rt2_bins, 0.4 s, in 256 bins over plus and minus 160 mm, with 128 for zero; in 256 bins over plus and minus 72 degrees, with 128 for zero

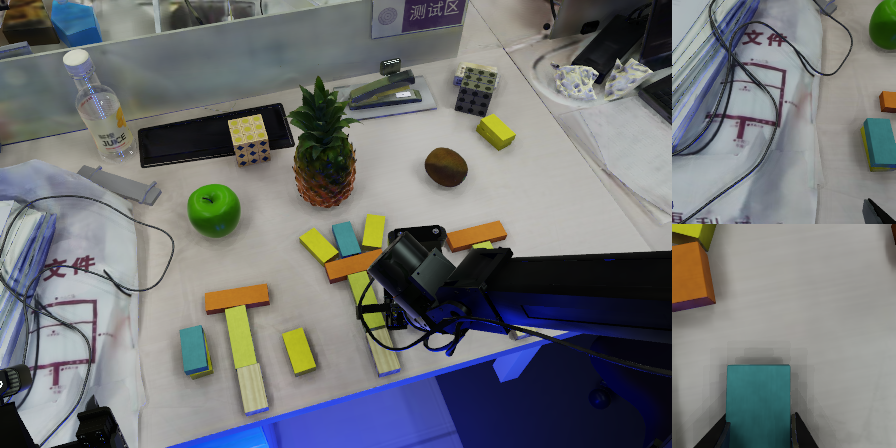R 325 -148 14, 49 -9 -87, -18 -98 0, 29. L 234 285 164, 82 1 -57, 1 -100 0, 87. Camera 3 52 720, 56 -15 -82, -27 -96 0

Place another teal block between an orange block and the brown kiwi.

0 129 126 140 128 128 128 211 128 128 128 128 128 128 1
